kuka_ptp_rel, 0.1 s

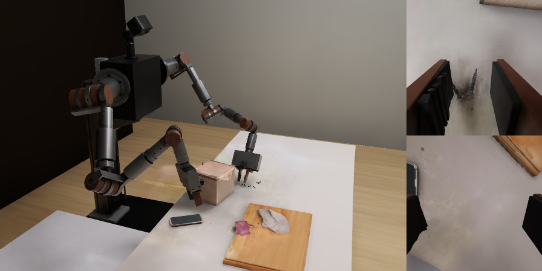R joints -78 53 103 -119 41 116 -20, 459 -438 183, 28 3 -96, 63 -76 16, 72. L joints -123 -88 128 -61 -52 67 60, 521 82 36, -7 -57 -82, -99 13 0, 26. Camera 940 -1679 936, -32 88 -34, 94 34 0

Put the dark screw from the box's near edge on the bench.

L: PTP_REL {A1 0.00, A2 0.64, A3 0.47, A4 -4.06, A5 0.54, A6 2.28, A7 -3.46}
